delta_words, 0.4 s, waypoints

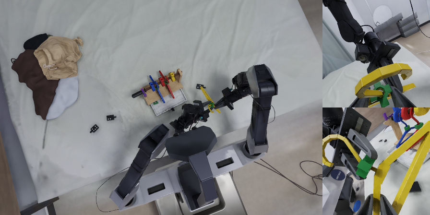R 291 1150 179, -76 49 -42, -7 58 81, 9. L 253 1111 180, 79 35 51, 33 46 -83, 30. Camera 1302, 0 99 15, 100 0 0

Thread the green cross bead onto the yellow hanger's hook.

R up 8 near 7 tipnear 1 cw 2 tipright 2 close 9 L tipaway 0 close 30
